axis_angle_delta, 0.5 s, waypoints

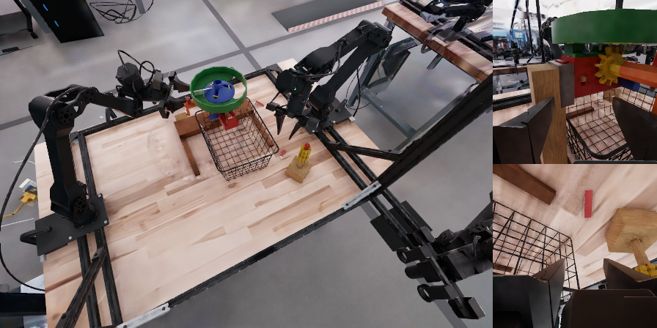R -67 -248 119, -32 46 -83, -82 -57 1, 36. L 180 -6 195, -51 -86 3, -86 51 0, 57. Camera -445 102 774, 44 -23 -87, -46 -89 1

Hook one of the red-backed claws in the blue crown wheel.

right position: 0.2 -2.4 -7.9; rotation: 0.00 0.22 0.97 0.5; gripper: 3.6
left position: 0.0 0.0 0.0; gripper: 5.8
